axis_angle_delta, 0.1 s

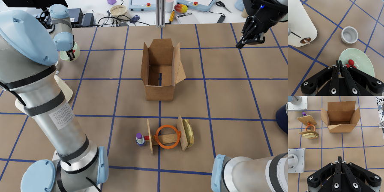R 486 -301 312, 1 26 -97, 100 -3 0, 0. L 640 527 89, 2 31 -95, 84 50 18, 6. Camera 1 -2 775, 49 10 -87, 6 -100 -8

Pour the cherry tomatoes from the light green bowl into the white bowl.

right position: 0.0 0.0 0.0; gripper: 0.0
left position: 0.0 0.1 -0.2; rotation: -1.00 -0.04 -0.02 0.6; gripper: 0.0
